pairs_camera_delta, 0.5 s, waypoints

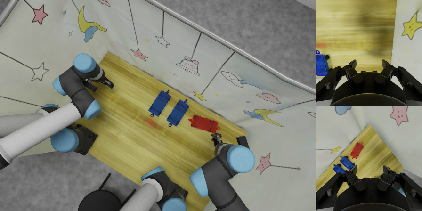R 253 192 843, 6 14 99, 27 95 -15, 85. L -294 -130 1073, 1 15 99, -84 -54 9, 84. Camera 1202, -1 -15 -99

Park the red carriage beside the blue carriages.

R: position x=+37 y=-75 z=+170 rotation rx=+0.7 ry=+1.2 rz=+21.0 | L: position x=-1 y=+2 z=+1 rotation rx=-0.1 ry=-0.1 rz=+0.0 grip=+1
